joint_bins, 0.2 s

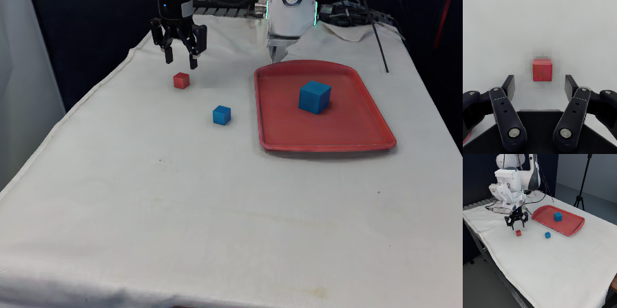R joints 15 14 -45 -147 24 155 -32, 367 -250 62, -1 0 -100, -35 -94 1, 67. Camera 1215 9 447, -79 -13 -60, -15 99 -2

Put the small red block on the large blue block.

123 131 132 129 133 129 121 191
